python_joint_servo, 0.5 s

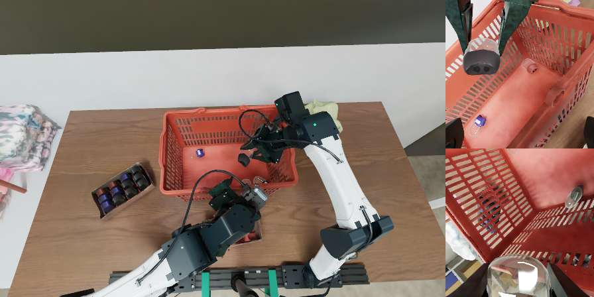R joints 18 106 119 -80 -36 57, 352 -32 304, 10 65 -75, -50 -62 -61, 40. L joints -64 64 67 -38 -29 7, 225 -1 319, 76 -40 -50, -62 -68 -39, 88. Camera 46 59 916, 46 -2 -89, -3 -100 0
right.servo_j([0.316, 1.857, 2.069, -1.399, -0.636, 0.997])
right.gripper.move(0.040)
left.servo_j([-1.112, 1.112, 1.175, -0.669, -0.511, 0.128])
left.gripper.move(0.088)

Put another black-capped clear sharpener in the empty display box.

right.servo_j([0.326, 1.826, 2.033, -1.390, -0.649, 1.040])
right.gripper.move(0.035)
left.servo_j([-1.006, 1.176, 1.154, -0.444, -0.552, 0.466])
